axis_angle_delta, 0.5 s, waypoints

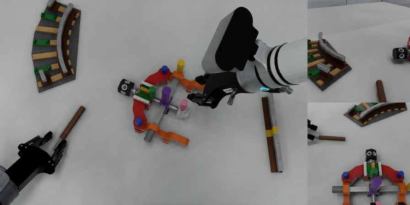R 371 -73 175, 20 46 -87, 91 -41 0, 33. L 303 232 36, 75 -44 -50, -50 -86 0, 31. Camera 110 14 790, 35 0 -93, 0 -100 0

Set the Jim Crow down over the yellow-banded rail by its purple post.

right position: 2.3 5.6 -7.1; rotation: 0.42 -0.76 -0.49 0.7; gripper: 3.4
left position: 0.0 0.0 0.0; rotation: 0.27 -0.60 -0.75 0.1; gripper: 3.2
